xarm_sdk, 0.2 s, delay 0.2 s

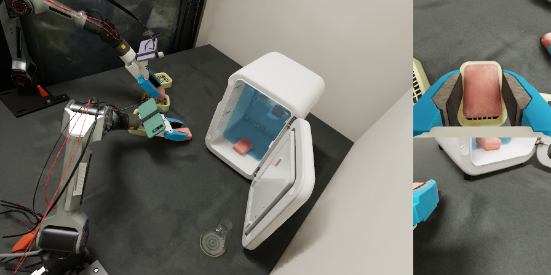R 492 -49 38, 92 -10 -39, -11 -99 1, 51. L 467 172 84, 62 -28 -73, -41 -91 0, 54. Camera 14 -653 786, 52 50 -69, 83 -50 27
right.set_servo_cartesian([491.9, -49.0, 38.4, 178.5, -67.2, -4.8])
right.set_gripper_position(275)
left.set_servo_cartesian([467.3, 172.5, 84.0, 179.8, -43.0, -23.9])
left.set_gripper_position(293)

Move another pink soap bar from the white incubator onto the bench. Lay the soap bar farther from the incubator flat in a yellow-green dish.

right.set_servo_cartesian([492.8, -41.8, 39.2, 180.2, -68.0, -5.5])
right.set_gripper_position(215)
left.set_servo_cartesian([470.9, 169.4, 96.9, 179.6, -45.0, -23.8])
left.set_gripper_position(219)
